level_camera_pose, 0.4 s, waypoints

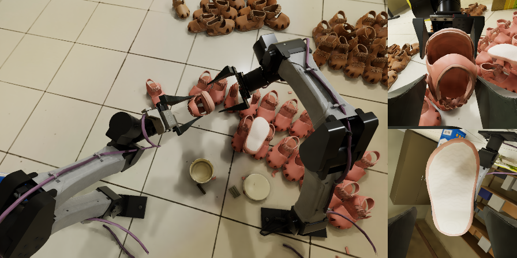R 50 499 286, -86 47 -18, 38 37 -85, 86. L -19 488 246, 92 -16 35, 38 36 -85, 61. Camera 722, -4 94 34, 100 4 0
R512625321414547482538537415086 L495622311592484535538536415061

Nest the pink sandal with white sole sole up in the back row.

R505623315415550483538537415083 L495622311592484535538536415020
